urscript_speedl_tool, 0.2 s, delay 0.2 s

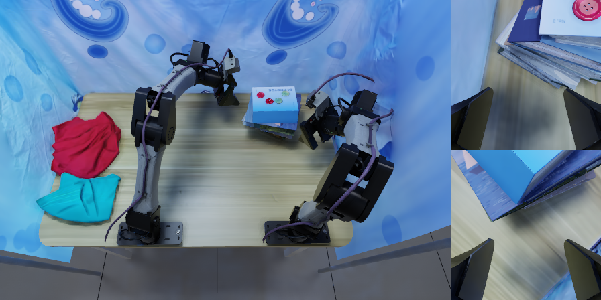R 287 756 483, -49 66 56, 70 -8 71, 86. L 42 766 652, 90 42 7, 8 -1 -100, 87. Camera 880, 0 88 47, 100 0 0

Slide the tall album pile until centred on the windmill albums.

halt
